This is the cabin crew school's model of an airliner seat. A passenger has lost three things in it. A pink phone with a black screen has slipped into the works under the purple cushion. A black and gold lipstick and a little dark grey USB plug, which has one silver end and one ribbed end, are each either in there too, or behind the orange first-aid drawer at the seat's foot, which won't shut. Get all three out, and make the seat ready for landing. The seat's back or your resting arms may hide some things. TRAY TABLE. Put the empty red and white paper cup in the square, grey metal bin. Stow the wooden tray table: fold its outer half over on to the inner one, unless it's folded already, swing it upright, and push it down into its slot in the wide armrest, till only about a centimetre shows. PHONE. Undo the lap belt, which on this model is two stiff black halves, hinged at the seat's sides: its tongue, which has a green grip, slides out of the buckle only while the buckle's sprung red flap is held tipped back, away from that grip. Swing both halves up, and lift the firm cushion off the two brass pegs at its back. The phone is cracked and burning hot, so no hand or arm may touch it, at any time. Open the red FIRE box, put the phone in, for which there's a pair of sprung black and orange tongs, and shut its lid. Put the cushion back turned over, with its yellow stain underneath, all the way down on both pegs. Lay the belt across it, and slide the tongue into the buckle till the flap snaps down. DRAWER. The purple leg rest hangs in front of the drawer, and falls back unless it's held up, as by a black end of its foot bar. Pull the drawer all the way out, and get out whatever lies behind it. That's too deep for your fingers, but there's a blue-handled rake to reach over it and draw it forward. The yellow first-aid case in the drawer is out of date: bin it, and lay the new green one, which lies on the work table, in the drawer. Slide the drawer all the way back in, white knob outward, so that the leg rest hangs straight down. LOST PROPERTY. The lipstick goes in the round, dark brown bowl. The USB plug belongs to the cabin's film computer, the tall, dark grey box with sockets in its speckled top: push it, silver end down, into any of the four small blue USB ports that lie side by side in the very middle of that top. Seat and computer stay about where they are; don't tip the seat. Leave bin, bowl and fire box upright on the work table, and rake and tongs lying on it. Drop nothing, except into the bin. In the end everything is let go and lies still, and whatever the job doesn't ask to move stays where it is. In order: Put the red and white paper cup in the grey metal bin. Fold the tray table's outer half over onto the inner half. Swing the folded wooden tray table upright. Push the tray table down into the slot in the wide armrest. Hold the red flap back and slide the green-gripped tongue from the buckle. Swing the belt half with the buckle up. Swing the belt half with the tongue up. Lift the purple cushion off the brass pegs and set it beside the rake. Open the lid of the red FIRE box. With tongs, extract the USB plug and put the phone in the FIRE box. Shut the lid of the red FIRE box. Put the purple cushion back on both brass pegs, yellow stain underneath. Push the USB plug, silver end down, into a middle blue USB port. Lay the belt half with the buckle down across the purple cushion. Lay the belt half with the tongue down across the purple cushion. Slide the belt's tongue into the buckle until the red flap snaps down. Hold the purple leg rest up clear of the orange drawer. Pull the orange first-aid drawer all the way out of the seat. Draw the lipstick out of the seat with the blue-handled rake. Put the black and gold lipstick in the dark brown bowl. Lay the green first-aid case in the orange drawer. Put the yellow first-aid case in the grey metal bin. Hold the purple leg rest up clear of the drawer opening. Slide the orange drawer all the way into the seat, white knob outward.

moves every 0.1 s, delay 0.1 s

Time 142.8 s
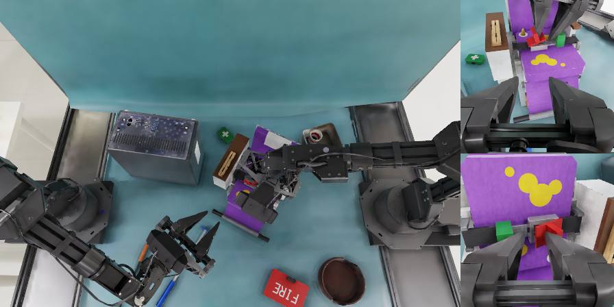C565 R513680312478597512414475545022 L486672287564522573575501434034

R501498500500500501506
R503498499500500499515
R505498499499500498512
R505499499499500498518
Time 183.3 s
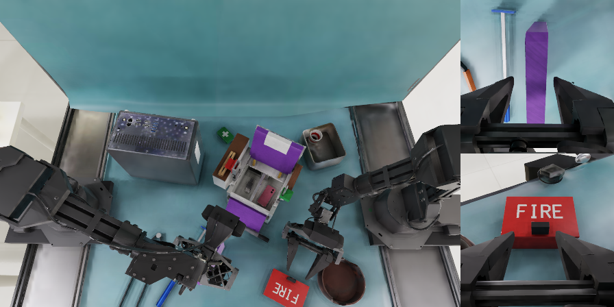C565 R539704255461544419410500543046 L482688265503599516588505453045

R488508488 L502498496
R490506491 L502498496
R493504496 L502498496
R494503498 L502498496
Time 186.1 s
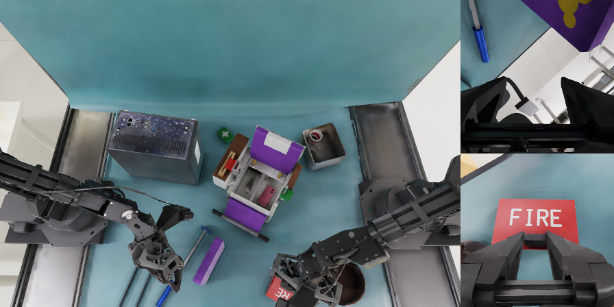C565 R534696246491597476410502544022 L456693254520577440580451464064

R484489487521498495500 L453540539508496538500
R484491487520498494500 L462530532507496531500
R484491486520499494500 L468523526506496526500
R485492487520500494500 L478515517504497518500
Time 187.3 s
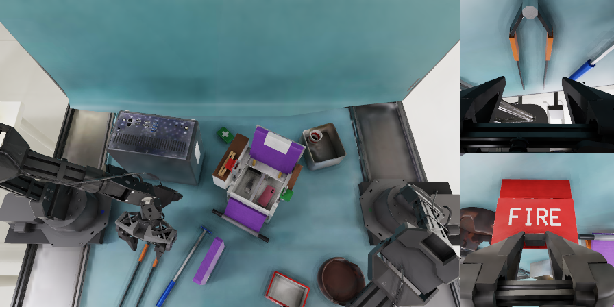C565 R528694234524584548410501543022 L439705269484586451594499467064

R491497496 L498503499
R492497498499500503523 L498503499
R492497498498500503523 L498503499
R493496497498500503514 L498503499
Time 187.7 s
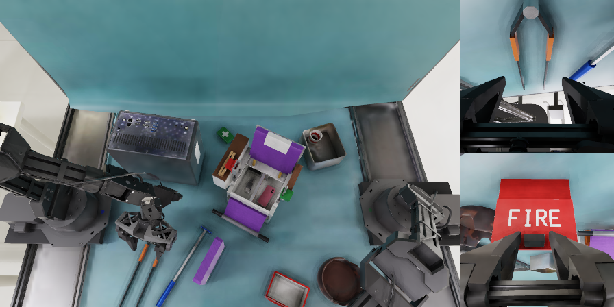C565 R528694234524583550410501543043 L439706269484586451594499467064

R493496497498500503500 L498503499
R493496498498500503500 L498502499
R493495498498500503500 L498502499
R493484498498500504500
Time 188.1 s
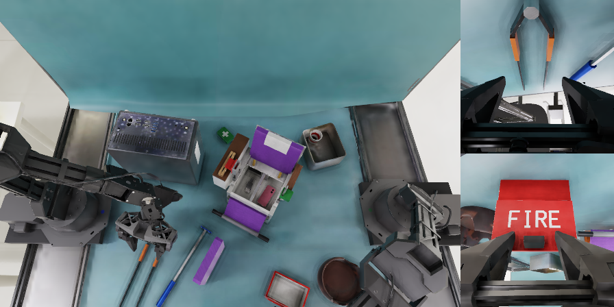C565 R528695234524583550410501543044 L439706269484586451594499467064

R493473498498500504500 L498502500
R494469498498500503500 L498502500
R493469498497500504500
R494476498497500504500
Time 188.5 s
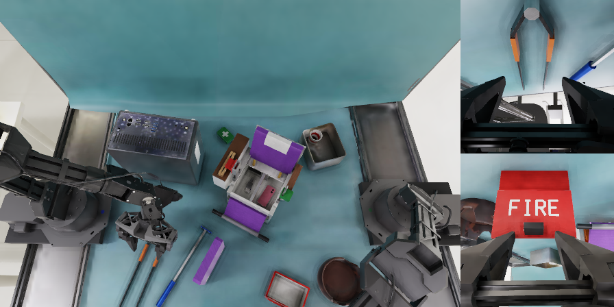C565 R528689234525582551410501543044 L439706269484585451595500468064

R493483497497500504500
R494485497496500504500
R494488498496500505500
R494489498497500504500
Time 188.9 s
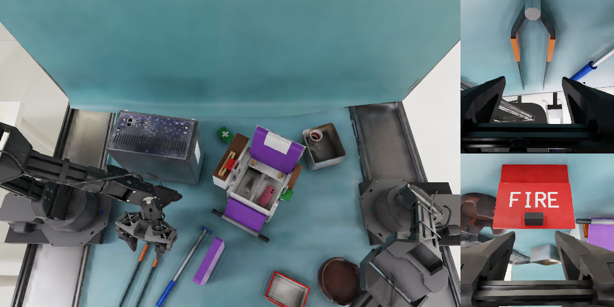C565 R528688234525582551410501543044 L439706269483585450595500468064

R494489499497500504500
R495488499497500504500
R494490498497500504500
R494489498497500504500
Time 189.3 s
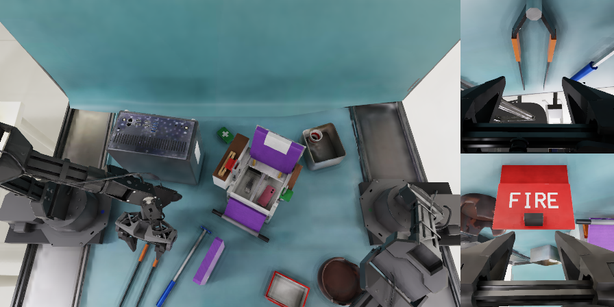C565 R528687234525582551410501543044 L439706269483585450595500468064

R494489498497500504500
R494489498497500504500
R494489498497500504500
R494489498497500504500
R494489498497500504500
R494489498496500504500
R494489498496500504500
R495490499497500504500
R495490499497500504500
R495490499497500503500
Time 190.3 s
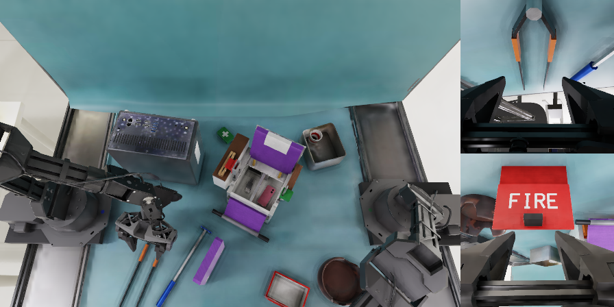C565 R527688234524583550410500543044 L439706269483585450595500468064

R496489499498500503500
R496489499498500503500
R496490499497500503500
R496491499497500503500
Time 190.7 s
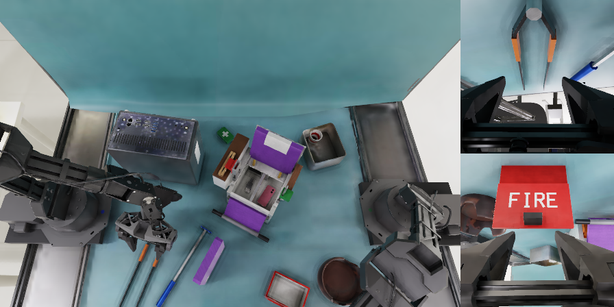C565 R527687234524583551410500543044 L439706269483585450595500468064

R496491499497500503500
R496491500498500503500
R496491500498500503500
R496491500498500503500 L499506498
R496491500498500503500 L499513496500501499500
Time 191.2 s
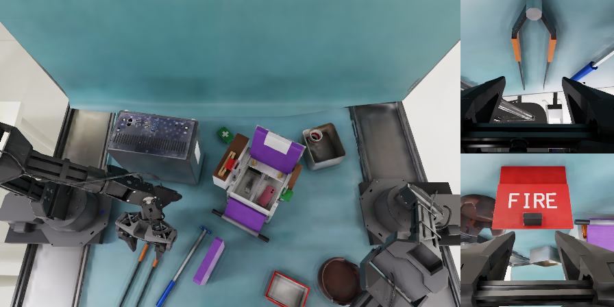C565 R527687234524583550410500543044 L438707269483585450595501468064

R496491499497500503500 L497521493
R496491499497500503500 L496527492
R496491500498500503500 L496525492
R497490500498500503500 L497522494
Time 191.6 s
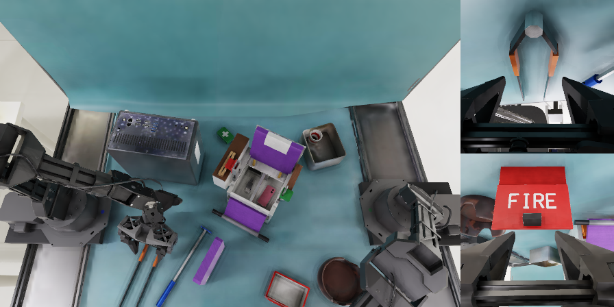C565 R527687234524583550410500543044 L438715268484585450595500468064

R497490500498500503500 L497515495
R497490500498500503500 L498510496
R497490500498500503500 L499505497
R497491499498500502500 L498502497
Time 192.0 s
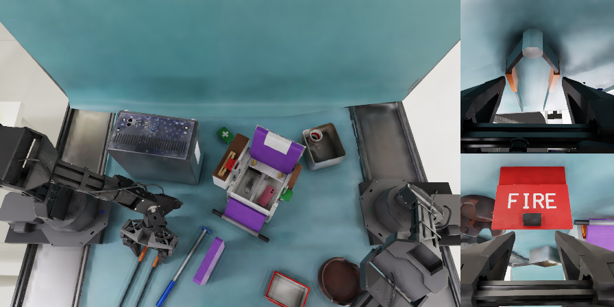C565 R527687234524583550410500543044 L438719267484585450595500469064

R497491499498500502500 L498501498
R497491500498500503500 L497501498
R496491499497500503500 L497501498
R496491499497500503500 L498500498
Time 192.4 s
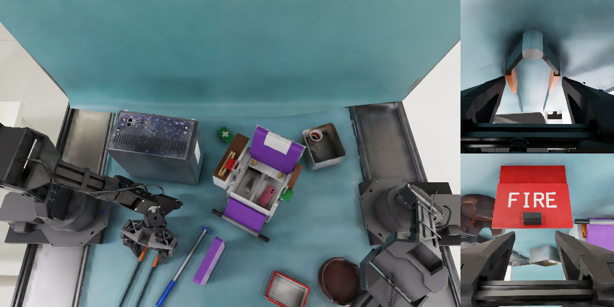C565 R527687234524583550410500543044 L438719267484585450595500469064

R497491500498500503500 L498501498
R497491500498500503500 L498500498
R497491500498500503500 L498501498
R497491499498500502500 L498501498
R497491499498500502500 L498501498
R497491500498500502500 L498500498
R496492499497500503500 L498500498
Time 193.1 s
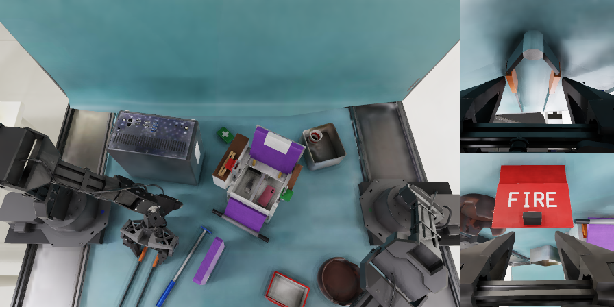C565 R527687234524583551410500543044 L438719267483585450595500468064

R496492499497500503500 L498500498
R496492500498500503500 L498500498
R497492500498500503500
R497492500498500503500
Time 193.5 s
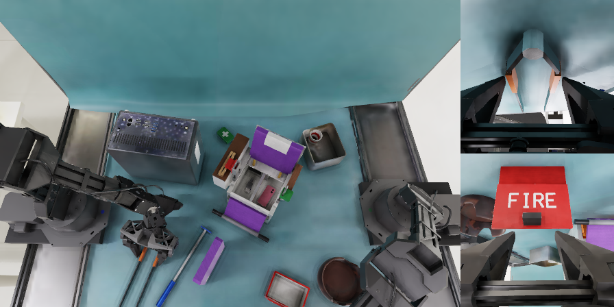C565 R527687234524583550410500543044 L437719267483585450595500468064

R497491500498500502500
R497491500498500502500
R497491500498500502500
R497492500498500503500
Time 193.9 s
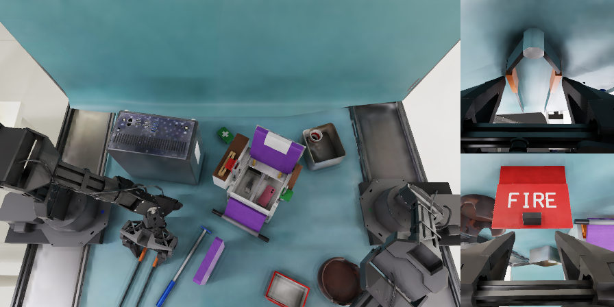C565 R527687234524583550410500543044 L437719266483585450595500468064

R497492500498500503500
R497491500498500503500
R497491500498500502500
R497491500498500502500
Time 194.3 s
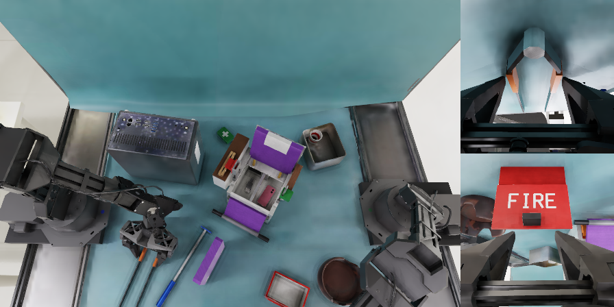C565 R527687234524583550410500543044 L437719266483585450595500468064

R497492500498500503500 L500500501500500500460
R497492500498500503500 L501500501500500500460
R497491500498500503500 L501500501500500500460
R497491500498500502500 L501500500500500500463
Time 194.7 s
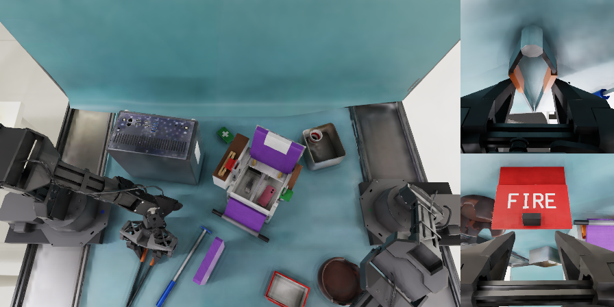C565 R527687233524583550410500543044 L437719266483585450595500468038

R497491500498500502500 L501500500501500500463
R497492500498500502500 L501500501500500500463
R497492500498500503500
R497492500498500503500
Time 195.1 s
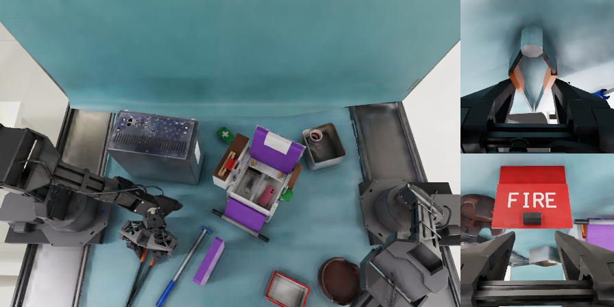C565 R527687234524583550410500543044 L437719266483585450595500467038

R497491500498500503500
R497491500498500502500
R497491500498500502500
R497492500498500502500
R497492500498500503500
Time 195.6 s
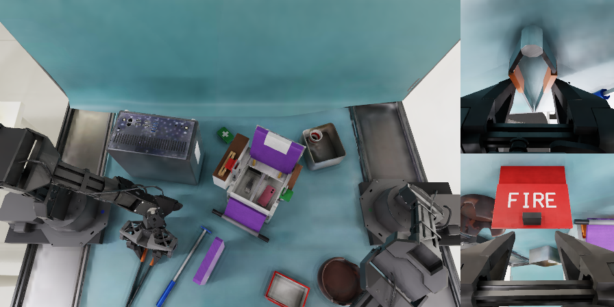C565 R527687234524583550410500543044 L437719266483585450595500467038

R497492500498500503500
R497491500498500503500
R497491500498500502500
R497491500498500502500
R497492500498500502500
R497492500498500503500
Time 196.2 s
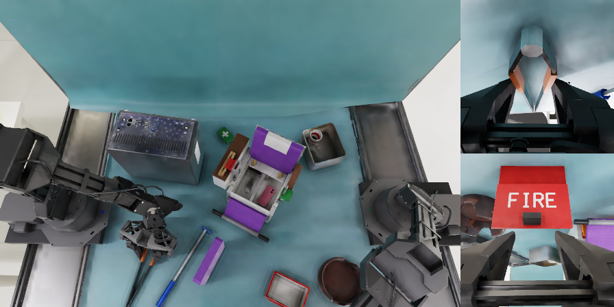C565 R527687234524583550410500543044 L437719266483585450595500467038

R497492500498500503500
R497491500498500503500
R497491500498500503500
R497491500498500503500
R497491500498500503500
R498491500498500502500
R498491500498500502500
R498493500
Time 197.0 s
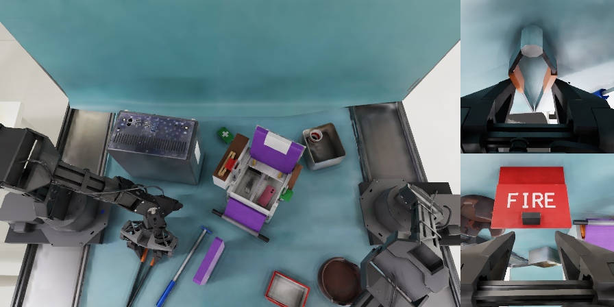C565 R527686233523584550409500543044 L437719266483585450595500467038

R498493500
R498494501
R509490503 L500494499
R519487505499501501500 L499489499
R543480512497501501500 L501474500501501499490
R563476515495501501500 L503463500
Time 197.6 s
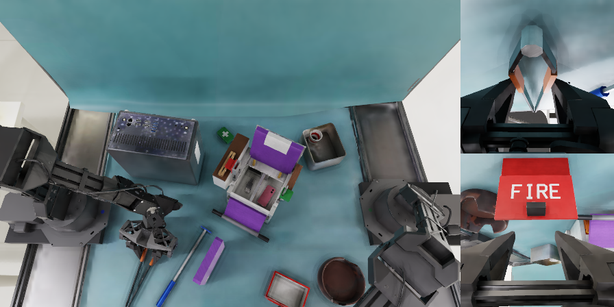C565 R533684237524583550410500544044 L437716266482585451595501468038

R575474517491500504500 L516454506505507494490
R578476519489500506500 L526451512510513490490
R570482519487500507500 L540449522518516485490
R561486517486500507500 L548448529524518482490
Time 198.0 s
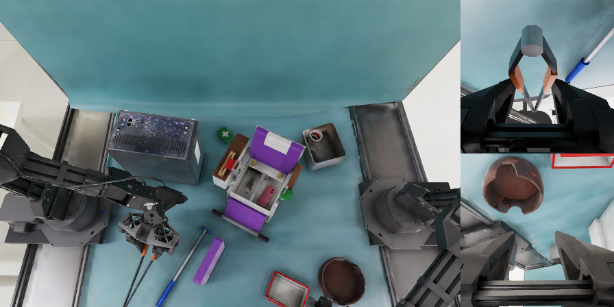C565 R559674243518590539410499544044 L445700271486591462590496458038

R543493512489500505500 L554447534529515481490
R529497508492500503500 L556446535530511481490
R514502503497500501500 L557445534531507481490
R505504501 L559445534531505480490
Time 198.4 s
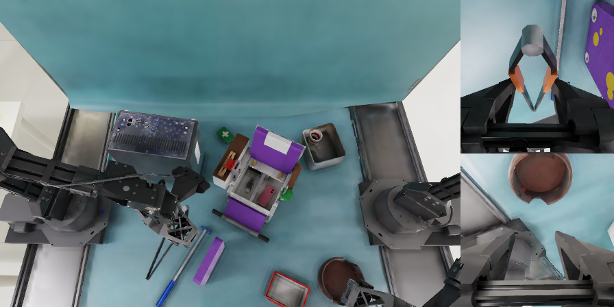C565 R571671246513595528410499544044 L464682283503600497583496444037

R501505499 L560447532531502480490
R500505498 L561447532531500479490
R500504498 L563447530531498478490
R500504498 L565447529531497478490
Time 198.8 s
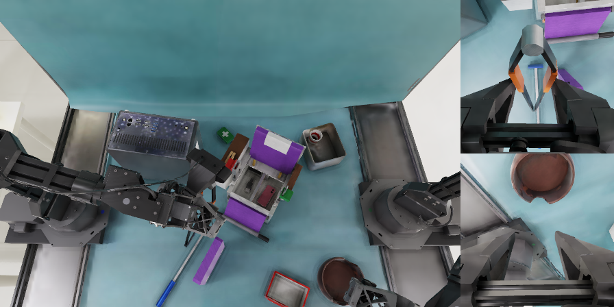C565 R572671247513595528410499544044 L485666295525591533582498443037

R500504498 L568451527533497478490
R500504498 L571454525535498477490
R500504498 L567469519533500480490
R500504499 L563481515531501482490
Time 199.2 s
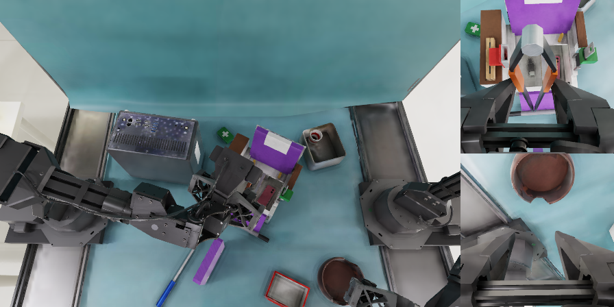C565 R572671246512595528410499544044 L509654305542563565585499447037

R500504499 L543497508521502488490
R501503499 L525507502513503493490
R501503500 L512509499506503495490
R500503500 L505512498504502497490
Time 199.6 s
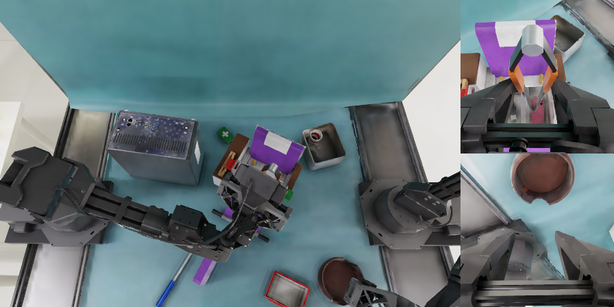C565 R572671246512595528410499544044 L520658307548547575584501446037

R500503500 L501509498503502498490
R500503500 L500505497502502498490
R500503500 L500498497
R500503500 L501496497
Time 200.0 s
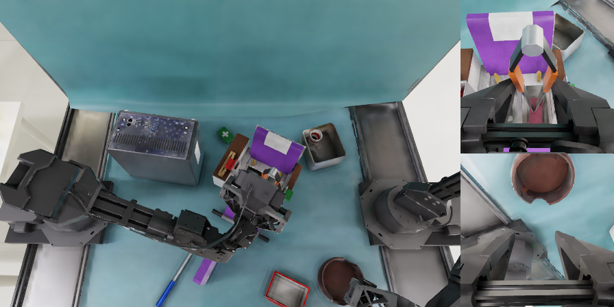C565 R572671246512595528410499544044 L520662307548546575584501446037

R500503500 L500493497
L500493497
L500493497
L500493497
L500492497
L500492497
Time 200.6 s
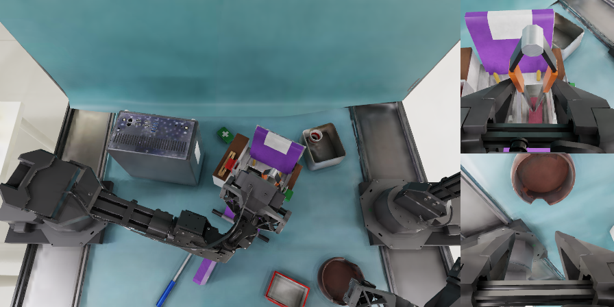C565 R572672246513595529410499544044 L521662307548545575584501445037

L500494497
L500494498
L500494499
L500494500
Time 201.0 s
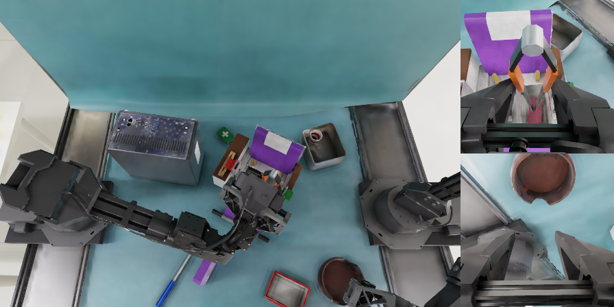C565 R572672246513595529410499544044 L521662307549544575583501445037

L500494500
L500494500
L499494499
L499495499
L499495499
L499495499
L499495500
L499495500
L499495500
L499495500
L499495500
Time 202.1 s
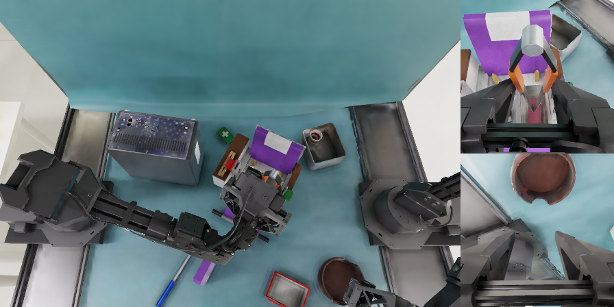C565 R572672246513595529410499544044 L521662307550544575583501444038

L499496500
L500497500
L500497500
L500497500
L499497500
L499497500
L500498500
L500498500
L499498500
L499498500
L500498500
L500498500
L500498500
L500497500
L500497500
L500498500
hold
L500497500
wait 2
L500498500
L500498500
hold
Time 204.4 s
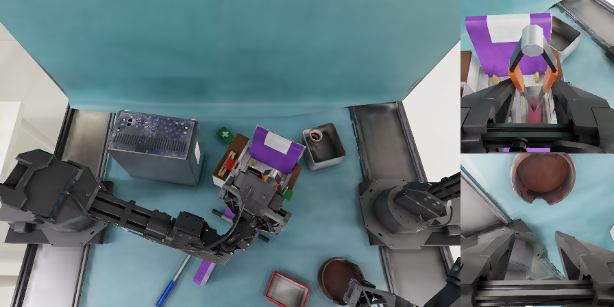C565 R572672246513595529410499544044 L521661307550544575583500444038

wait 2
L501505501
L501508501
L501510502
L501511503500501502490
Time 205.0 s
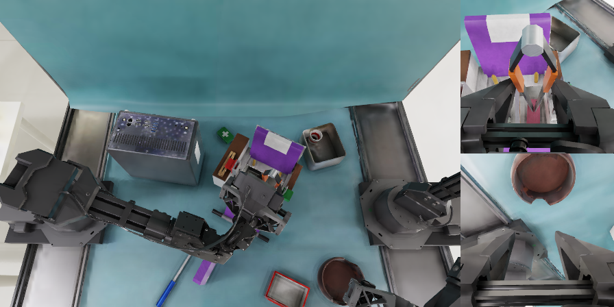C565 R572672246513595529410499544044 L521661307551544574583499444038

L501510503501500502514
L501508503501500502511
L500507502501500502510
L500508502
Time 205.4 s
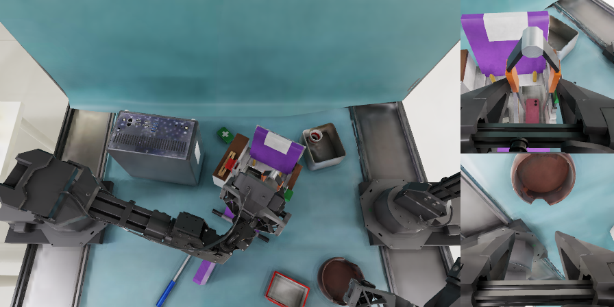C565 R572672246513595529410499544044 L521662306551544574582499443048

L500507502
L500507502
L500507502
L500507502
L500507502
L501506502
L501506502
L501506502
L501506502
L501506502
L501505502
L500504502
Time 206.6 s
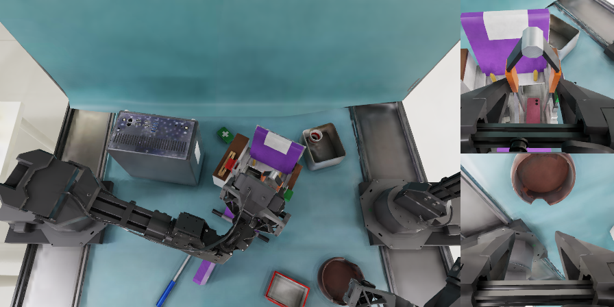C565 R572672246513595529410499544044 L521663306551544574582500443049

L500501501
hold
hold
L500502501
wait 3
L500503501
L500504501
L499509502
L498513502
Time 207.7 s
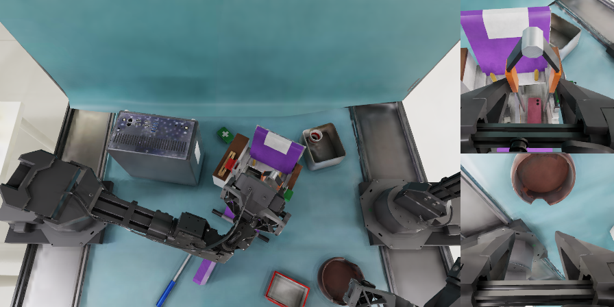C565 R572672246513595529410499544044 L521665307551544574582501443049

L498515502
L499515501
L499513501
L499510500
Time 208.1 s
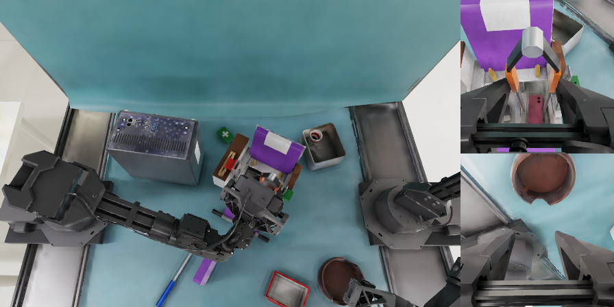C565 R572672246513595529410499544044 L521669308551544574582501443049

L500506500
L499504500
L499502500
hold
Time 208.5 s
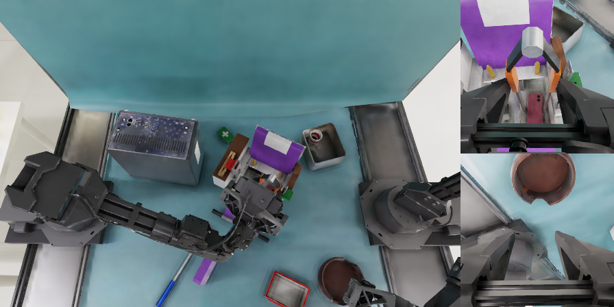C565 R572672246513595529410499544044 L521670307551544574582501443049

hold
L499501500499500499494
L500500500499500499494
hold
hold
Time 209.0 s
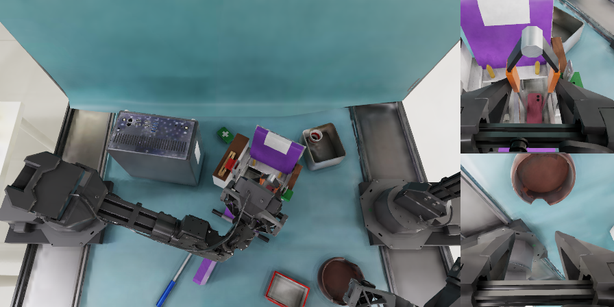C565 R572672246513595529410499544044 L521671308551544574582501443046

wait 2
L499495500500499500507
L499490500
L499477500
L500465499
L501454500
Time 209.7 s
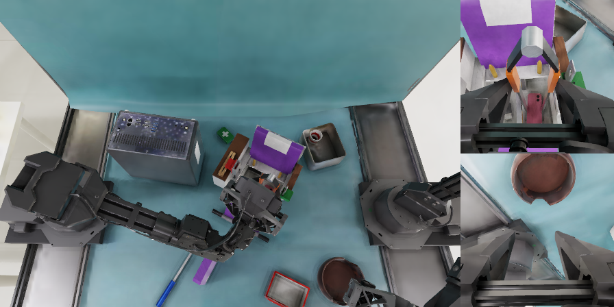C565 R572672246513595529410499544044 L520668308549545575583503444046

L502448500499500497500
L501448500499500497500
L501448500499500497500
L499448500499501497500
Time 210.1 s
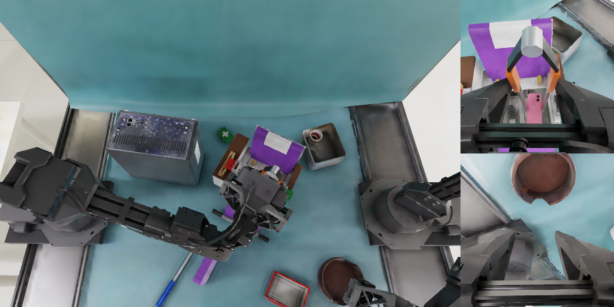C565 R572672246513595529410499544044 L521655308549545574583503444046

L498448499499502498500
L494448494497511503500
L490449488495520507500
L494454478493528507500
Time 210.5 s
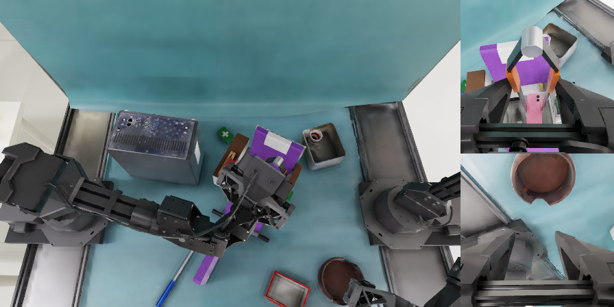C565 R572672246513595529410499544044 L519642306553551567575509434046

L499460469493533505500
L506472460494535503500
L510478454494536501500
L514486449495537499500
